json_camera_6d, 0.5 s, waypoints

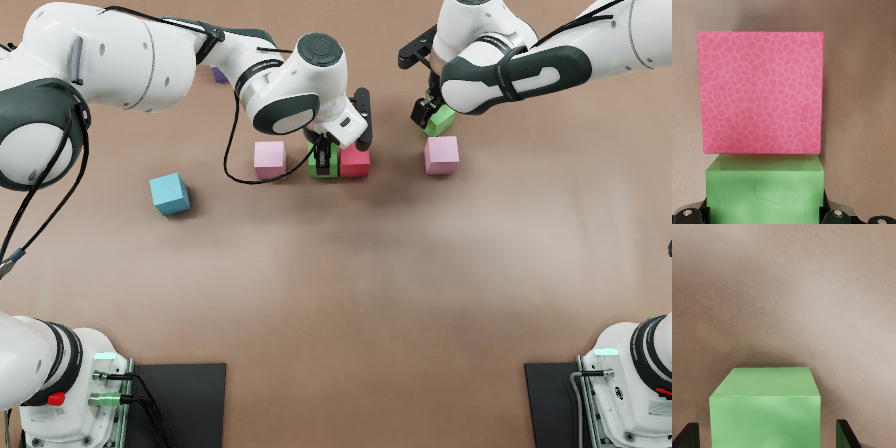R 224 -241 1144, 1 36 93, 77 -60 22, 89. L -29 -142 1112, -1 36 93, 2 93 -36, 59. Camera 1029, -1 -35 -94
{"right": {"position": [0.224, -0.241, 1.144], "rotation": [-0.637, -0.717, 0.284, 0.771, -0.598, 0.221], "gripper": 0.089}, "left": {"position": [-0.029, -0.142, 1.112], "rotation": [1.000, -0.020, 0.016, 0.024, 0.932, -0.361], "gripper": 0.059}}

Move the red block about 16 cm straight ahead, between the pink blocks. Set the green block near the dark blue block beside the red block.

{"right": {"position": [0.222, -0.242, 1.151], "rotation": [-0.640, -0.714, 0.283, 0.768, -0.602, 0.218], "gripper": 0.089}, "left": {"position": [-0.028, -0.144, 1.113], "rotation": [1.000, -0.022, 0.004, 0.022, 0.936, -0.351], "gripper": 0.019}}
